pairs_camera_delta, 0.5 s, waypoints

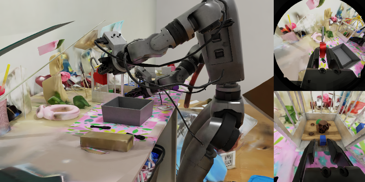R -32 15 1357, -87 28 41, 35 -24 91, 31. L -97 -58 987, -61 25 75, 74 -16 65, 16. Camera 368, 0 -97 -24

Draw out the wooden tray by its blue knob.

R: position x=-3 y=+3 z=+5 rotation rx=-0.4 ry=+0.9 rz=-0.2 grip=-31 | L: position x=+0 y=+0 z=+0 rotation rx=+0.1 ry=+0.0 rz=+0.0 grip=-16
